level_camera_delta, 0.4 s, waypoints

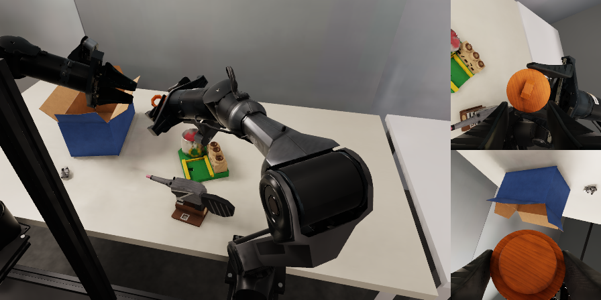R -135 362 588, -64 41 65, -57 31 -76, 69. L -206 334 593, 92 39 8, 40 -86 -32, 40. Camera 630, 1 64 77, 100 -1 0

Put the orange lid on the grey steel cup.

R500501498496497502493 L504502500501502499499
